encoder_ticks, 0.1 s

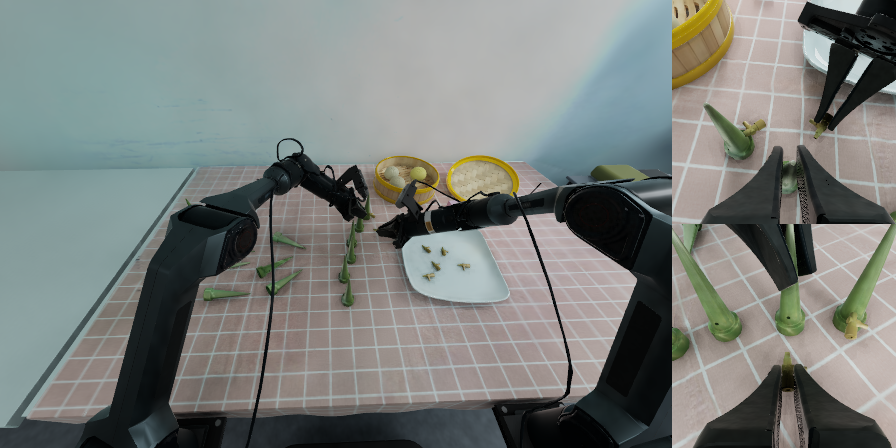R joints 6 120 -66 -91 -40 54, 438 -100 34, 38 69 -61, 87 -50 -2, 7. L joints -21 140 -121 -51 60 85, 476 -40 74, 5 -72 -69, -100 -8 1, 9. Camera 10 49 515, 69 -3 -72, -4 -100 0
2120,3410,1300,1011,1592,2665,7,1810,3642,668,1473,2736,3017,9

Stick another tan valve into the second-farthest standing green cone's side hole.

2128,3424,1277,1018,1578,2666,0,1810,3642,668,1473,2736,3017,0
